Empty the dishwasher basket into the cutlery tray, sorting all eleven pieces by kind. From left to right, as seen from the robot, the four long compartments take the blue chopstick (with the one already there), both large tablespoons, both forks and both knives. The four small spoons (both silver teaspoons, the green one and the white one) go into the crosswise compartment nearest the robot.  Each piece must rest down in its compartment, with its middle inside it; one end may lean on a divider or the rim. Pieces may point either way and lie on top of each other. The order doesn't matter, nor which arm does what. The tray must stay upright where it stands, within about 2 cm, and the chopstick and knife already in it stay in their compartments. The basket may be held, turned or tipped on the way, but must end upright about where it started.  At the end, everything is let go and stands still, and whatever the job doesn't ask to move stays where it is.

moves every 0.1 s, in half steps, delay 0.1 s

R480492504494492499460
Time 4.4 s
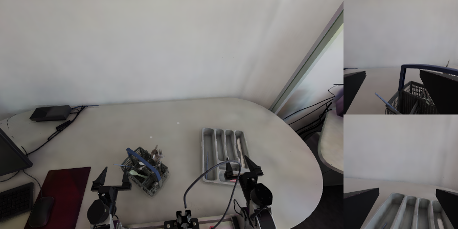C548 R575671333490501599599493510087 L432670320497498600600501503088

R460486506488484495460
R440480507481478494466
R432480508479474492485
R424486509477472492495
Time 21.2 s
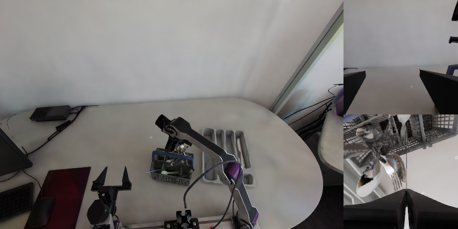C548 R506678361509591540412489546001 L432670320497498600600501503088

R500480498502498502499
R499462494502494502499
R502436498506492501499
R508416503510492501499
R514396495516494505499
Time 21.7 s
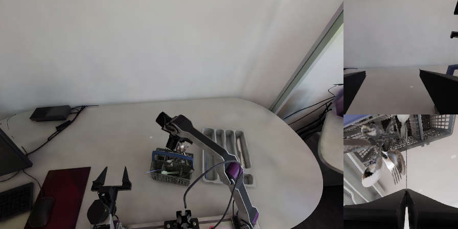C548 R506671361508591542410488543001 L432670320497498600600501503088

R523386486522496504499
R519382468527500510499
R512382455529502515499
R505426463517500513499
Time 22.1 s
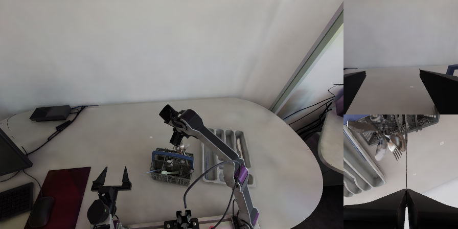C548 R510651359504583555411478540001 L432670320497498600600501503088

R502470480507500505499
R501500494
R500506496
hold
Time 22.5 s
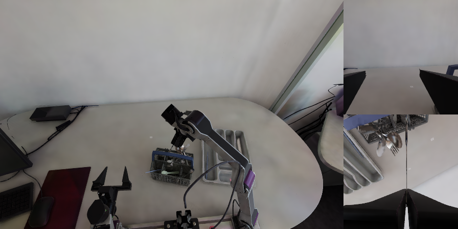C548 R510644356501580560412472538001 L432670320497498600600501503088

hold
hold
hold
hold
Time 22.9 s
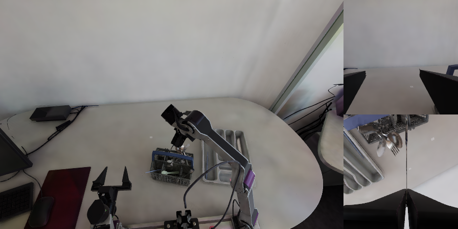C548 R511644356501580560412472539001 L432670320497498600600501503088

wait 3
R505498506499506506499
R509496509499514514499
R519494514500524520499
R526496518500528522499
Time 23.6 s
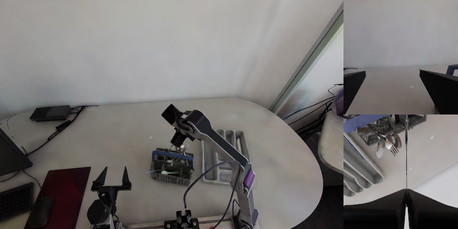C548 R511645356502581559416469545001 L432670320497498600600501503088

R534496519500530524499
R540496517500532526499
R550502516500532524499
R553506513502532524499
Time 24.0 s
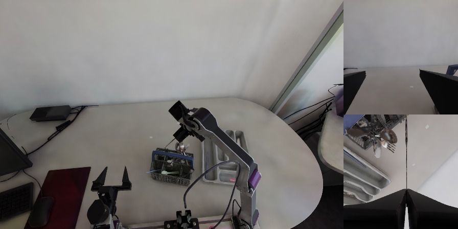C548 R519645360502581558436456563001 L432670320497498600600501503088

R561512509500534522499
R565514504500532522499
R566518500500532520499
R568520498500534520499
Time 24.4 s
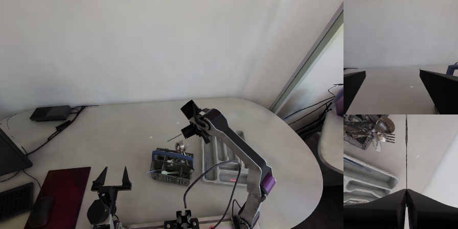C548 R529648361504582557456450574001 L432670320497498600600501503088

R566522494500534520499
R566522494500534522499
R566524492500534522499
R568524492502534520499
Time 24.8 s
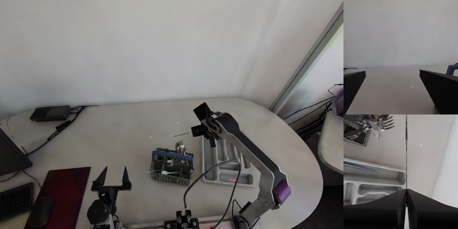C548 R543654360507583555485446583001 L432670320497498600600501503088

R565526488502534520499
R565528486502534522499
R565530486502534522499
R565530486502534522499
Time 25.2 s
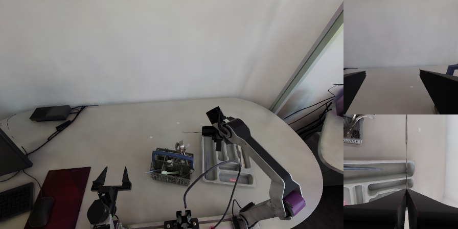C548 R553659358509584554509446584001 L432670320497498600600501503088

R563530484502534522499
R563530484502534520499
R561532485504534520499
R559532485504534522499
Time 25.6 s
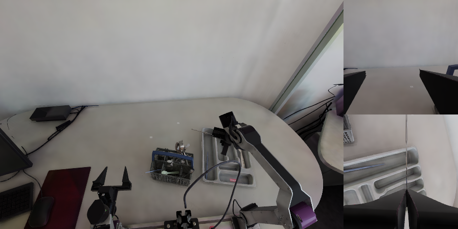C548 R565666355510585551536449578001 L432670320497498600600501503088

R559534483506534522499
R559534483506534522499
R557536483506532522499
R555536483506534522499
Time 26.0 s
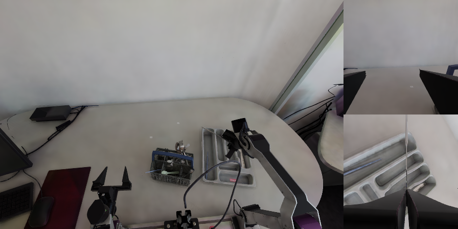C548 R576673352510586551560454566001 L432670320497498600600501503088

R553538481508534521499
R553538481508534521499
R553540481508534521499
R551540483510534519499
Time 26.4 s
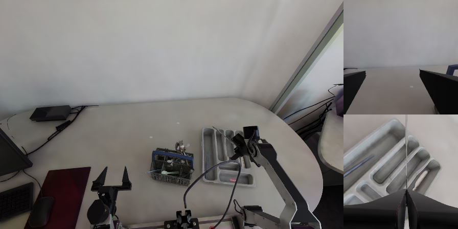C548 R586681348510585551579463548001 L432670320497498600600501503088

R549542482510532519499
R546544480510532521499
R548546480510534521499
R549548482510532521499
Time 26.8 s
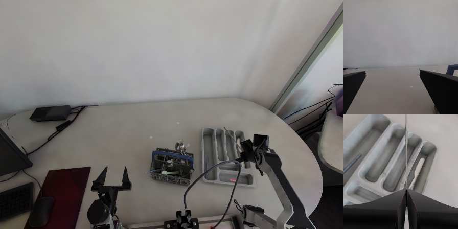C548 R597691344510584553594474523001 L432670320497498600600501503088

R545554484510532521499
R541558484510532521499
R527566492506528522499
R518568496502524522499
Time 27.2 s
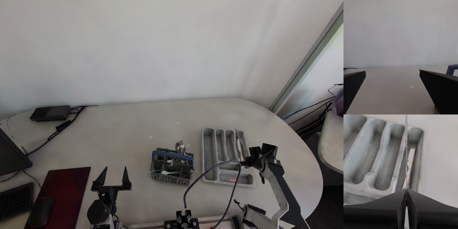C548 R603699342510582557599486503001 L432670320497498600600501503088

R508548501499514514499
R504540504499510510499
R501534508501508508499
R499534508503506508499
